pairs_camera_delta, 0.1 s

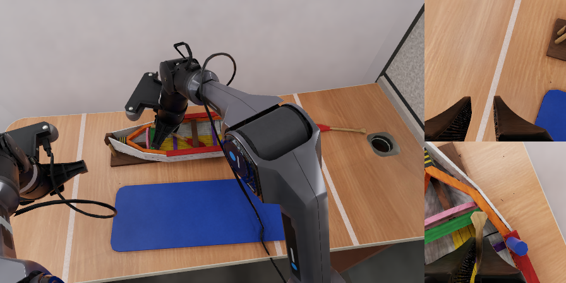R -113 -31 724, -27 40 88, 32 -82 47, 6. L -317 90 573, -20 30 93, 90 -32 29, 23. Camera 646, 0 -56 -83

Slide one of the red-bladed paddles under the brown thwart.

R: position x=+9 y=+2 z=-2 rotation rx=-0.8 ry=+2.0 rz=-0.8 grip=-6 | L: position x=+0 y=+0 z=+0 rotation rx=+0.1 ry=+0.0 rz=-0.1 grip=+1
